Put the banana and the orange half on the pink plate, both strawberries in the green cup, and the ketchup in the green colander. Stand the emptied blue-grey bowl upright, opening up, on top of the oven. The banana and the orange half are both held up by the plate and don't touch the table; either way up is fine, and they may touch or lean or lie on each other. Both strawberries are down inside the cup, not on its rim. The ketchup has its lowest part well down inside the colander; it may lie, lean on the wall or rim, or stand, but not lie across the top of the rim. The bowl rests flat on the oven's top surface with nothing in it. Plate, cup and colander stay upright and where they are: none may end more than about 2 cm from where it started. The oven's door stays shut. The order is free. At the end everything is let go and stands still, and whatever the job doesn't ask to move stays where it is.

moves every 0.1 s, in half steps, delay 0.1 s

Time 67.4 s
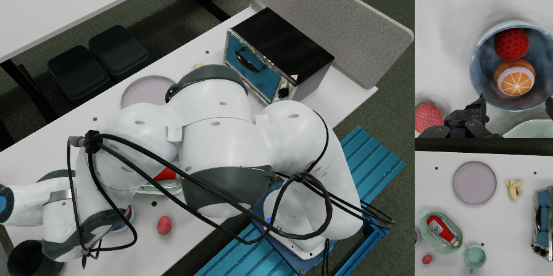C563 R420733304525595519434503575060e497589297

R489506519508494497500
R490504521508496497500
R492502522508496497500
R492502522507496498500
R493504518507498498500
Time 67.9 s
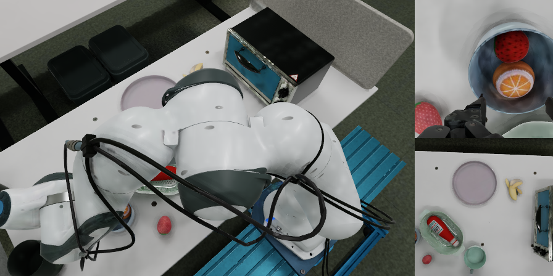C563 R419733305526594521432502574060e495590297

R495504512
R498504506
hold
hold
hold
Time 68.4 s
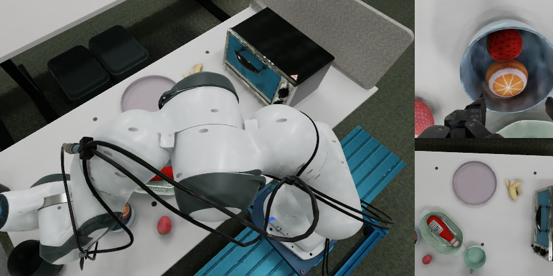C563 R418734307526594523432501573060e494592296

hold
hold
hold
hold
hold
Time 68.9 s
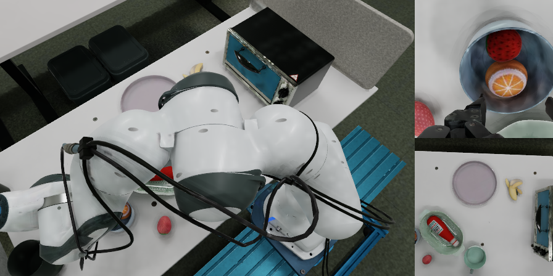C563 R418734307526594523432501574060e494592297

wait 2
R506514500499498502500
R508532499499496502500
R511554499
R508576499
R506576500
R503570500
R500556500
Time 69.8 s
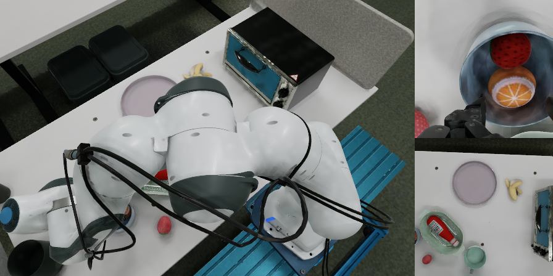C563 R420742307527594523431501573060e492595297

R497546500
R494530500
R493520499
R493512499
R493510499
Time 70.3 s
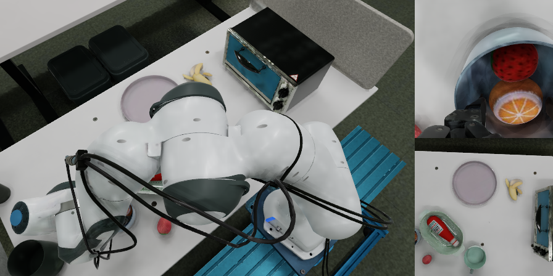C563 R420748307527593523431502573060e489598297

R493510499
R493510499
R494510500500498503460
R497508500500498500460
R500506500500500500460
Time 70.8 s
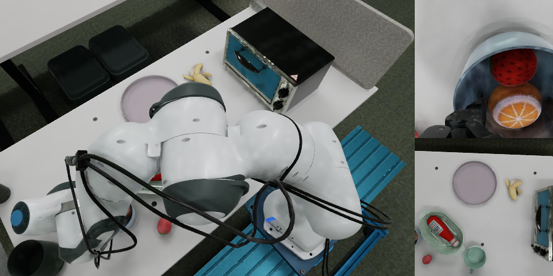C563 R419748306525594523431501572052e489598297

R502504501500500500460
R500502500500500500460
R500502500500500500460
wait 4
R498486499
R497470497
R494444495
R489420491
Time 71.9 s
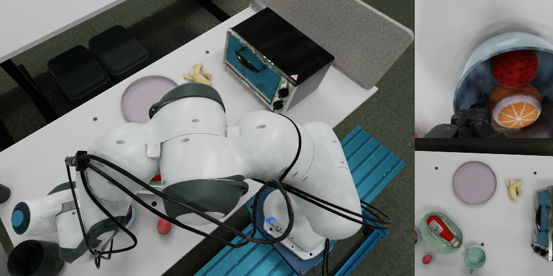C563 R419748306525594523431501572052e490597296

R492404488
R495398485
R502418486
R508442488
R513464490
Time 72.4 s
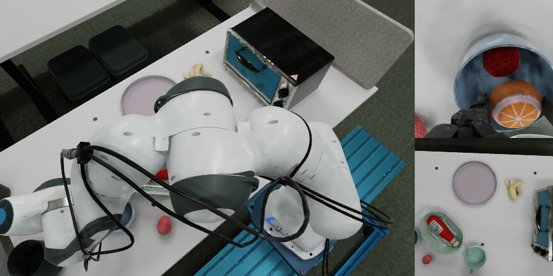C563 R415737305524594524431499573052e492594297

R515476492
R515478492
R512478492
R507480492
R505486494
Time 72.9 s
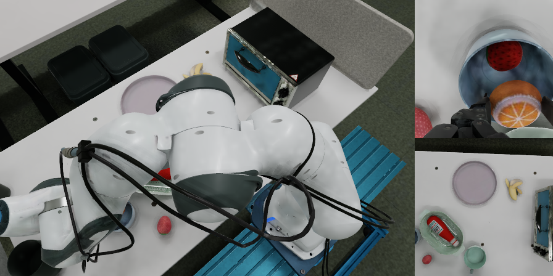C563 R417735305525594524431500573052e493593296

R504494495
R504500495
R504504498
R504504501
R504504501
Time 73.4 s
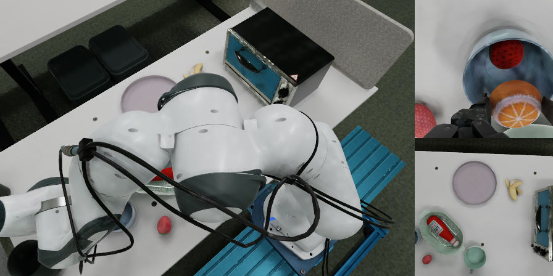C563 R417733304525594523431501572052e494592296

R503504503
R502504501
hold
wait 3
R498480514
R499460526
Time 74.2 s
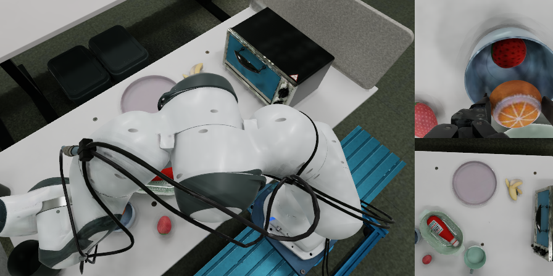C563 R417734305526594523431501572052e495591297

R502426549
R511398567
R516394582
R520404588
R523432590
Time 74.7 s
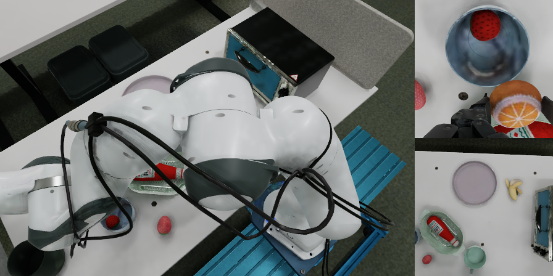C563 R417719317525594523431501572052e499586300

R522456588
R522478588
R520490588
R515494590
R511496591
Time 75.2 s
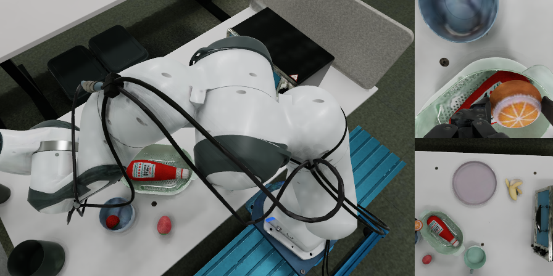C563 R421714334526594521432503573052e504582305

R507496593
R506496595
R506496597506496502490
R505496599506496502490
R504496600507496501490
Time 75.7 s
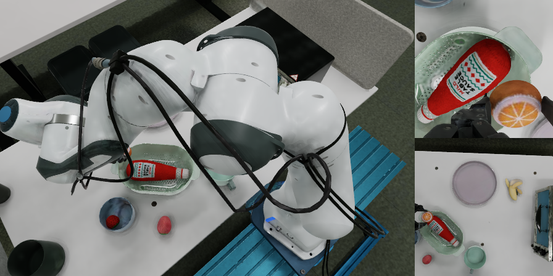C563 R423713350526594520432503574052e504582310

R502498602507496501490
R501502603507496501490
R498506604507494501490
R495514604507494501490
R494522605507496498490
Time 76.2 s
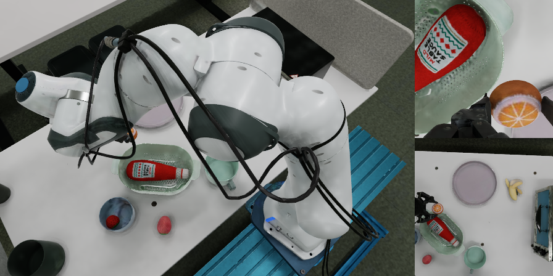C563 R426713367525595520432503574052e505583315

R491532606507496498490
R487540607507496498490
R483546606508496499490
R483552603507496498490
R482556601508496497490
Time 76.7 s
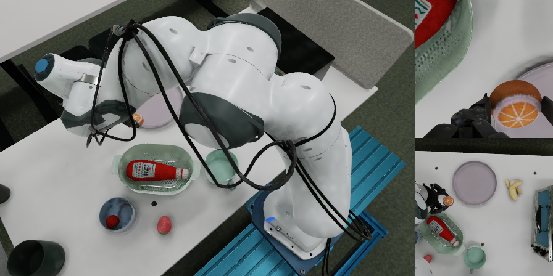C563 R429718381525595519433503574052e503586320

R482558601508494497490
R481560599507494498490
R484562599507496498490
R483566596507496498490
R483568591507496498490
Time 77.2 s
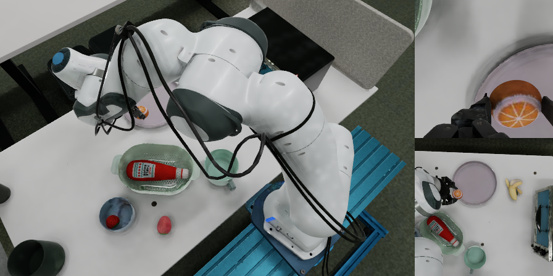C563 R430728395525595520432503574052e498593326

R480552570507496498490
R479554556507496498490
R478554547507496498490
R478550541507496498490
R480550536507496498490
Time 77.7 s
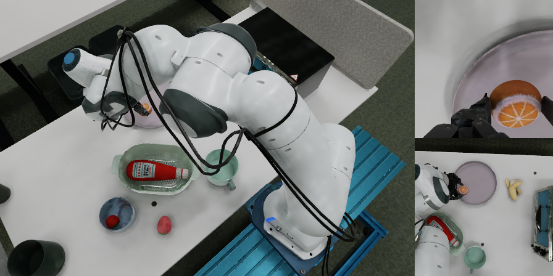C563 R431738404525595520432502574052e494600332

R481546531507496498490
R481540528506496500490
R482534527506496500490
R481530526506496500490
R482530524506496500490
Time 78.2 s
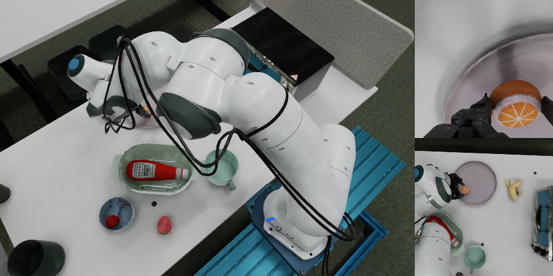C563 R431743405525595520432502573052e492604333

R480530523506496500490
R482532521506496500490
R482526521506496500490
R483522523507498498490
R483516523507498498490
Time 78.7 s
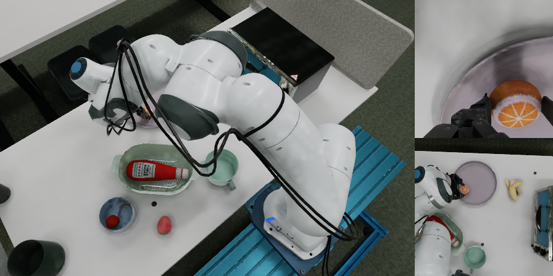C563 R431746405525595520432502573052e492606333

R483512523506498500490
R483512523506498500490
R485510521506498500514
R486510520504498498512
R490510512504500498512
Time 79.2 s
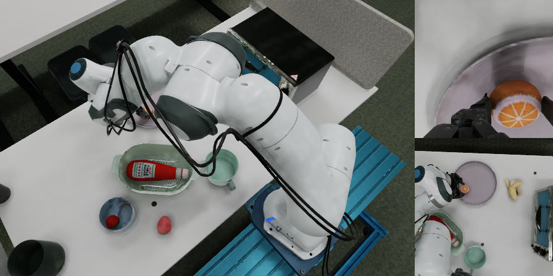C563 R429747407525594522431501572056e491607334

R495506506501500498507
R497502500
R501498496
R504494495
R504494495
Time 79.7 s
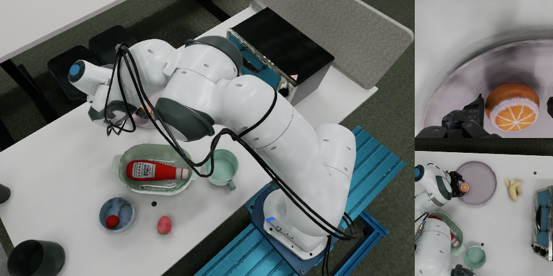C563 R428749409525594523430501572063e490610335

R504494495
R504496495
R504496495
R503496497
R504496498
R504496498
R504496498
R503496497
R503496497
R503496497
R504498495
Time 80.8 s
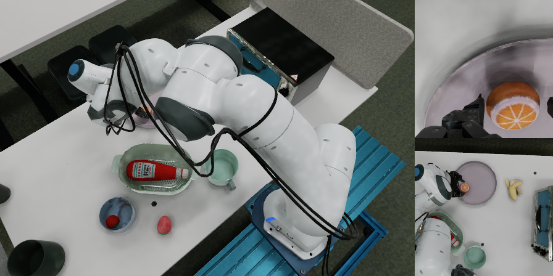C563 R428748409525594523431501572063e490610335

R504498495
R504500495
R505500497
R504500498
hold
hold
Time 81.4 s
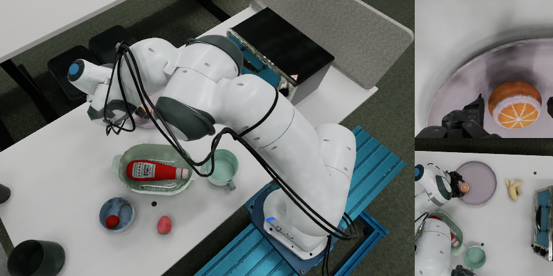C563 R429748408526594522431502572063e490609335

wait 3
R495480496
R491458492
R509446502502512504500
R531442510502524510500
R556456524501534514486
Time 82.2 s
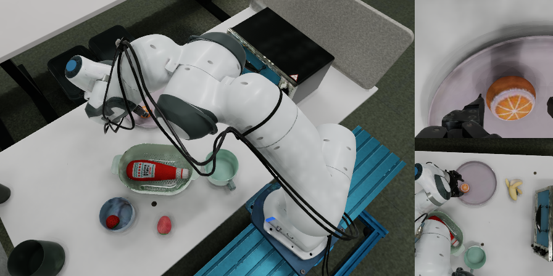C563 R428743408525594523433500574063e492606334

R574472534500540516486
R580486539499542520487
R577494539499544520500
R574496537497544521500
R568494534497544521500
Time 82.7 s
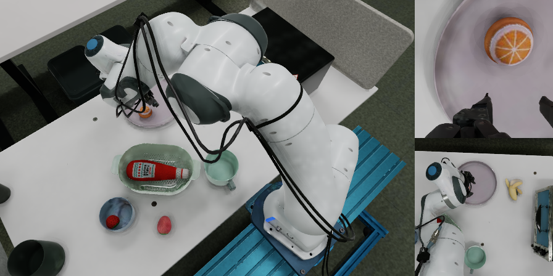C563 R444738418521596518455493589049e500597337

R564492536497544521500
R565490537499546520500
R564490539497546519500
R563490541497546519500
R561490542497546519500
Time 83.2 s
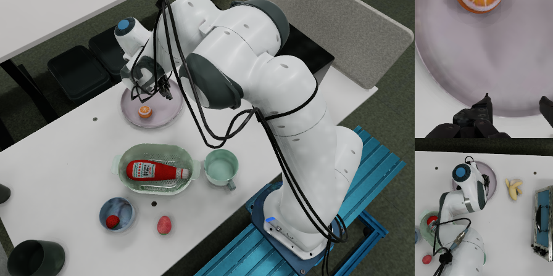C563 R457736425517598513478491597049e507593341

R562488545497546519500
R562488545497546519500
R560488546497546519500
R561488549498544517500
R561488549497542516500
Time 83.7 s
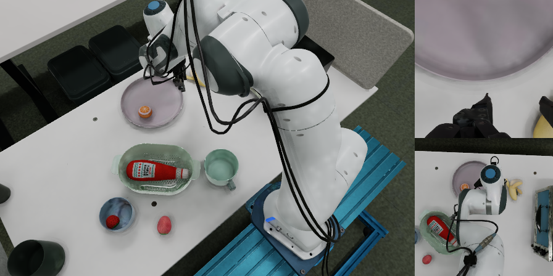C563 R473734434511599506509493599049e514590346

R561488549497540516500
R555488547497538513500
R537490534498530511500
R528492529497528510500
R519492524497528510500
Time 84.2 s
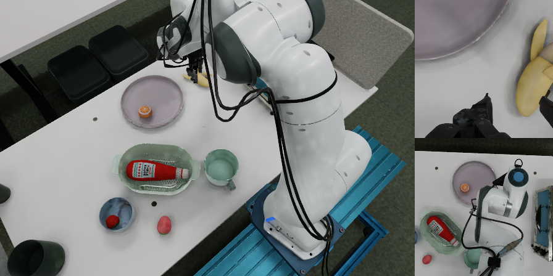C563 R486733442506600504530495595049e519590349

R517492523495526509500
R515490523495524509500
R507490522496520507500
R503490524496518507500
R499490523496518507500
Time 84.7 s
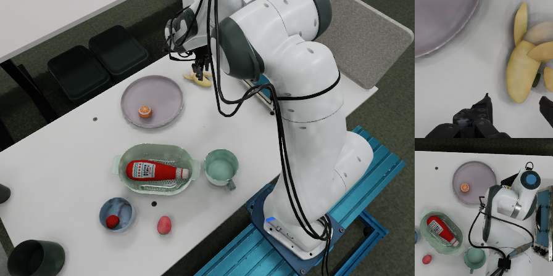C563 R491733443503600501541497591049e522589351

R500492524496518507500
R502492525496518507500
R501492527496516507500
R495494525498512506500
R489494522499510504500
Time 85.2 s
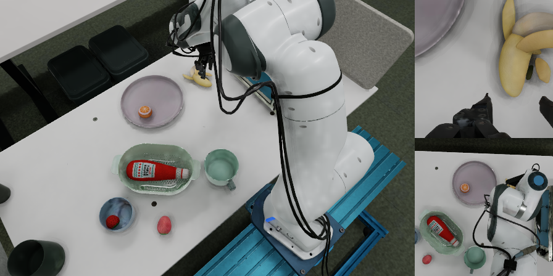C563 R494732445502600500548499588049e523589351

R484496518499508504500
R483496517499506504500
R483496517499504504500
R483496517499504504500
R487498515
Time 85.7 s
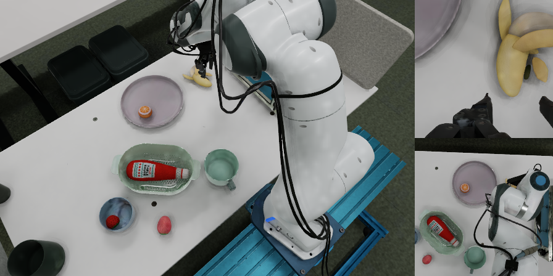C563 R493731445500600500551500586049e523589352

R493502515
R497508510
R499512507
R499512504
R500508503
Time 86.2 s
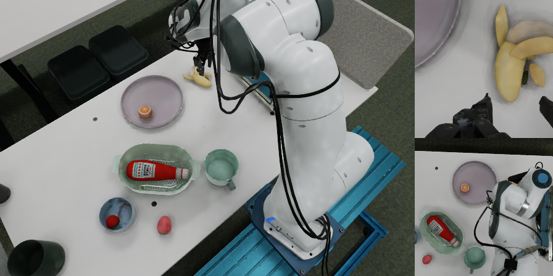C563 R492731447500600499552501586049e523590352

hold
hold
R502496501
R500496500
hold
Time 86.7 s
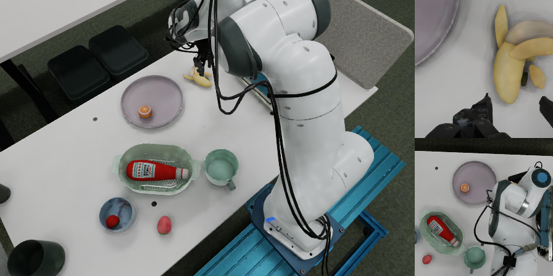C563 R492732447500600499551501586049e522592353

R500496497
R500498497
R500498497
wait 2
R500520497
R500542497
R500568497
R501592498
R501592498
R502584501
R500566503
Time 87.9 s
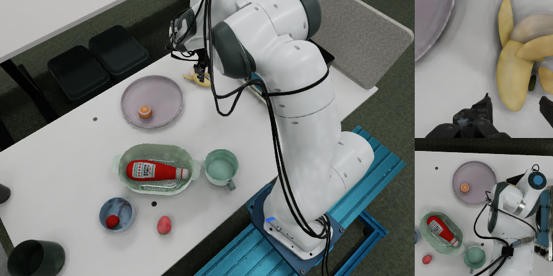C563 R492742446500600499551501586049e520596356

R498550506
R495532509
R494520510
R492512512
R492510512
